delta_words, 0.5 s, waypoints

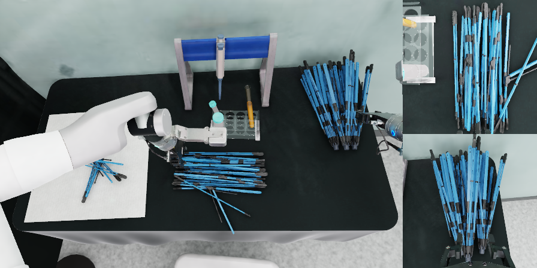R 398 694 366, 4 77 64, 100 2 -9, 40. L -126 761 291, 15 99 8, -4 9 -100, 36. Camera 876, -8 90 42, 100 9 0

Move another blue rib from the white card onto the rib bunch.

R away 1 tipright 1 open 1 L left 165 up 18 away 68 tipaway 4 cw 4 tipleft 7 open 1
